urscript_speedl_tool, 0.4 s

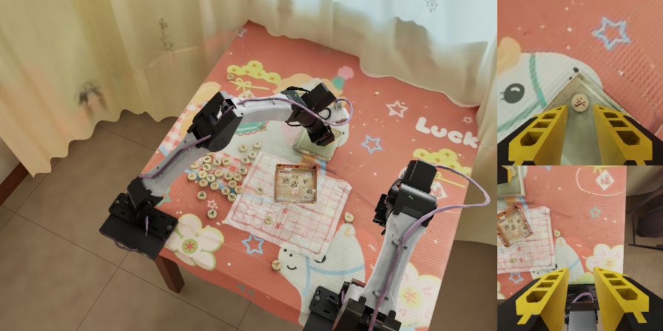R 339 997 453, 15 94 29, 89 0 -45, 34. L 243 1193 840, 53 83 16, 29 0 -96, 35. Camera 1223, 0 85 52, 100 0 0

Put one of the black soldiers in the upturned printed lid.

speedl(in_tool([0.000, 0.000, 0.000, 0.00, 0.00, 0.00]), a=5) # right
rq_move(163) # right
speedl(in_tool([-0.056, -0.003, -0.164, 0.06, -0.22, -0.24]), a=5) # left
rq_move(136) # left
